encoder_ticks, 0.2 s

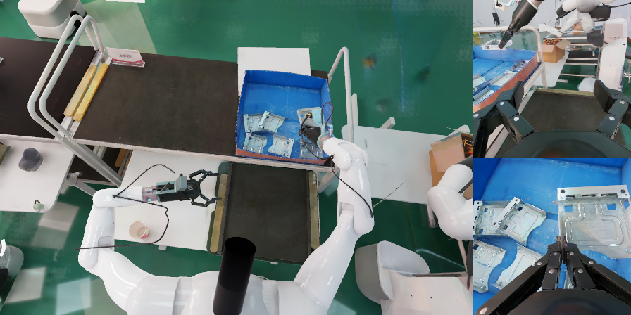R joints 114 -53 -51 53 -115 -74 87, 718 -323 409, 74 13 -66, 18 -98 0, 2. L joints -64 35 24 -73 39 81 -7, 389 46 448, 19 -98 -9, -98 -19 -7, 95. Camera 66 -12 1343, 45 0 -89, 3 -100 2
3347,1450,1466,2648,738,1211,3033,2,1320,2443,2315,1214,2497,2973,1972,95

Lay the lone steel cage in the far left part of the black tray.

3343,1553,1503,2770,831,1124,2985,0,1320,2443,2315,1214,2497,2973,1972,95
